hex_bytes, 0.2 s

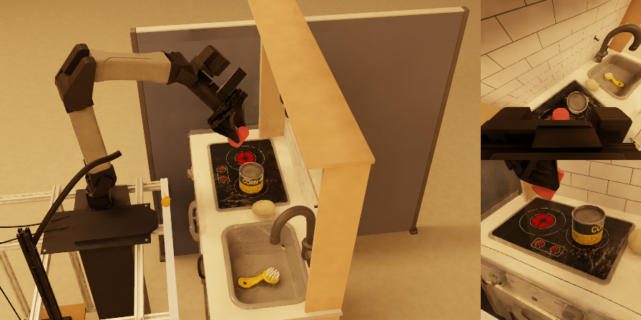R -4 884 1130, 73 60 -32, -48 12 -87, 34. Camera 1074, 0 65 76, 100 0 0

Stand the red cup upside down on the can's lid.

84883B85E91794A73BE79
